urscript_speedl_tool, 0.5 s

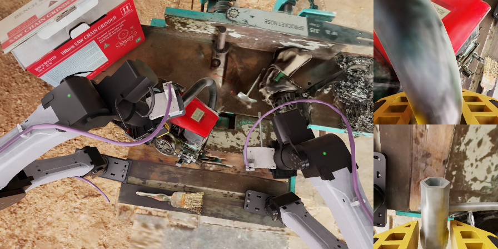R 248 653 27, 1 100 -1, -2 1 100, 24. L -59 560 120, 52 85 -3, 23 -18 -96, 23. Camera 808, 0 98 20, 100 0 0

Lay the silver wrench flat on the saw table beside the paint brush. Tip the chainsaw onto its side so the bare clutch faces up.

speedl(in_tool([0.011, -0.014, 0.003, 0.00, 0.00, -0.17]), a=5) # right
rq_move(255) # right
speedl(in_tool([0.068, -0.095, 0.011, -0.22, -0.06, -0.28]), a=5) # left
rq_move(255) # left
